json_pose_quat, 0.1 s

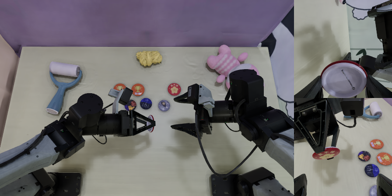R 199 -89 185, 6 92 -40, 98 -13 -15, 79. L 174 -4 153, 8 -93 -36, -9 -37 93, 49. Camera 63 -12 744, 30 1 -95, 1 -100 -1
{"right": {"position": [0.199, -0.089, 0.185], "rotation": [0.407, -0.657, -0.517, -0.368], "gripper": 0.079}, "left": {"position": [0.174, -0.004, 0.153], "rotation": [0.563, 0.824, -0.016, 0.059], "gripper": 0.049}}

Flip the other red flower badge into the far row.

{"right": {"position": [0.179, -0.076, 0.185], "rotation": [0.470, -0.605, -0.505, -0.397], "gripper": 0.080}, "left": {"position": [0.170, 0.003, 0.173], "rotation": [0.645, 0.764, -0.010, 0.007], "gripper": 0.044}}
